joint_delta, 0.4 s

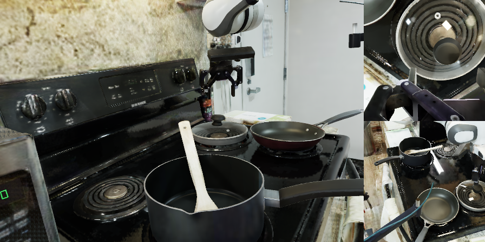R joints 2 32 -20 -81 6 121 29, 726 -194 208, 11 -12 -99, 72 70 -1, 82. Camera 301 557 364, 61 -75 -26, -79 -61 -9

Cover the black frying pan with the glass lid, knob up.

R495527503539519485481499
